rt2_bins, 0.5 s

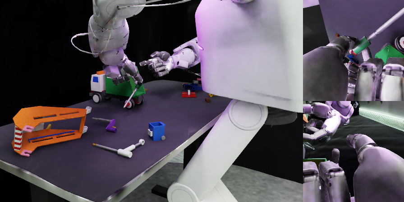R 422 -24 204, -24 93 28, -62 -37 69, 24, tips -38 -79 198, -35 -110 197, -18 -75 99, 1 -78 91, 19 -87 80. L 392 87 124, -40 -40 -82, 86 -48 -19, 14, tips -40 84 194, -39 106 194, -17 75 101, 3 76 93, 21 82 84. Camera -227 922 338, 54 -80 -26, -83 -56 0

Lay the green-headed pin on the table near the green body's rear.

0 116 146 132 165 151 111 192 128 128 128 128 128 128 128 128 128 128 128 128 128 128 128 133 121 148 96 165 139 255 128 128 128 128 128 128 128 128 128 128 128 128 128 128 128
